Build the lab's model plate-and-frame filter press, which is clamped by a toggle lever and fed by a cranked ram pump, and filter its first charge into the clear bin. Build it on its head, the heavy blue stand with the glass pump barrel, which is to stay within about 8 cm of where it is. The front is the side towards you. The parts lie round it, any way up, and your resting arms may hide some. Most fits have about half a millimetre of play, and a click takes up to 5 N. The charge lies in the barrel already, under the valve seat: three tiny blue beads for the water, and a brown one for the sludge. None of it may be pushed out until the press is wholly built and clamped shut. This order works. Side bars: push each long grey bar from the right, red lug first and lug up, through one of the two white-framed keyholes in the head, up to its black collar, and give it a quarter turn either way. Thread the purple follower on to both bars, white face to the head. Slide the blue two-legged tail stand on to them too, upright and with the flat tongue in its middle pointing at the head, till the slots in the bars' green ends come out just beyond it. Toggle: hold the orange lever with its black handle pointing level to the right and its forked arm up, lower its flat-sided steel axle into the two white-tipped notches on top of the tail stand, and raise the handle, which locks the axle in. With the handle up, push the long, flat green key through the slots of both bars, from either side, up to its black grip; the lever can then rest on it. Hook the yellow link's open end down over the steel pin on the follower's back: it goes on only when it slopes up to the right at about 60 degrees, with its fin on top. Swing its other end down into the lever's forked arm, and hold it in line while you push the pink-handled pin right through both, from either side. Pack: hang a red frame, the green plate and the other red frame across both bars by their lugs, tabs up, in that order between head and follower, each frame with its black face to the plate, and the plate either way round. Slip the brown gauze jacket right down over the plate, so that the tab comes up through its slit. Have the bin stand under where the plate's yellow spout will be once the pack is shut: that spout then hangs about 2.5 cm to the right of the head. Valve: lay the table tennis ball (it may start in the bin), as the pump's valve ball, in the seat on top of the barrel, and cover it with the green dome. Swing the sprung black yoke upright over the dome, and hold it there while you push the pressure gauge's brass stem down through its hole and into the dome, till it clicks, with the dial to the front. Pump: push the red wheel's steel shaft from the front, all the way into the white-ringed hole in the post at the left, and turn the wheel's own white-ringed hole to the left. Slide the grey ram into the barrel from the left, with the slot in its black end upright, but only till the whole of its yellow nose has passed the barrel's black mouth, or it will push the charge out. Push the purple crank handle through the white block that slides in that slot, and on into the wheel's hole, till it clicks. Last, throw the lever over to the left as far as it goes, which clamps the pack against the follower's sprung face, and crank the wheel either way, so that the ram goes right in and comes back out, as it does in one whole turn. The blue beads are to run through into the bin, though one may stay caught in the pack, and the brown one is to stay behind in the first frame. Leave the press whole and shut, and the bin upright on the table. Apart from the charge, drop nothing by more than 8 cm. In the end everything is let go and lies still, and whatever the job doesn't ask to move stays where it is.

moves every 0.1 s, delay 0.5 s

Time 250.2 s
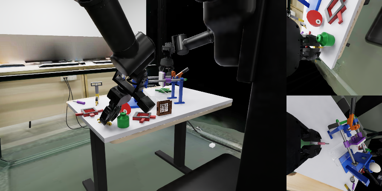C516 R531564542487586450403499524012e608482535 L460578423454585527449500414008e475458353

L499499502
L499499502
L499499502
L499499502
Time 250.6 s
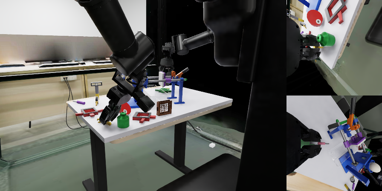C516 R531564542487586450403499524012e608482535 L460578423454585527449500414008e475458353

L499499502
L499499502
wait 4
L503484503500499499493
L506468506500499498493
L513456518500496494493
L521454526499494491493
L526452535500493489493
L526455536500493488493
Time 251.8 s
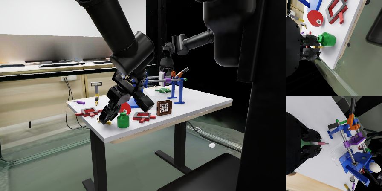C516 R531564542487586450403499524012e608482535 L460577424454585527449500414008e476457353

L528458539500493488493
L530459541499493488493
L532463542499492487493
L532465543500491486493
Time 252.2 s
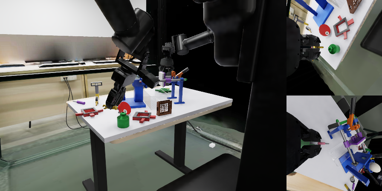C516 R531564542487586450403499524012e608482535 L467562430462590522455503411008e478451350

L529473538500493488493
L524480532500494490493
L522484528499494490493
L514489519500496493493
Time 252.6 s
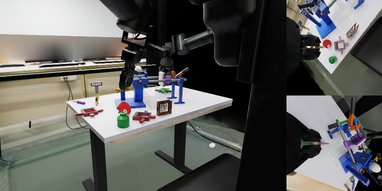C516 R531564542487586450403499524012e608482535 L479546444478596515468507406008e474455355

L514488520500496494493
L519487522498494492493e493520531
L523484527499494490493e494522537
L516490518500496493493
